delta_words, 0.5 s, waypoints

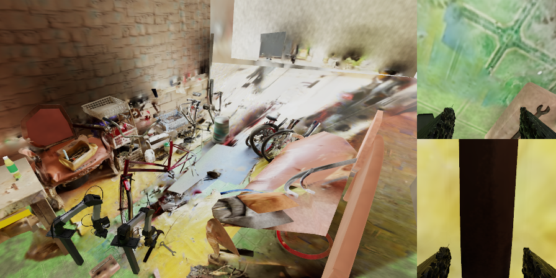R -572 1992 1142, 2 100 5, 97 0 -25, 57. L -1018 1831 1145, 0 100 -1, 98 0 -22, 52. Camera 2013, 0 53 85, 100 0 0

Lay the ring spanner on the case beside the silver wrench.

R right 16 up 45 away 25 tipaway 1 ccw 3 open 1 L right 0 open 1
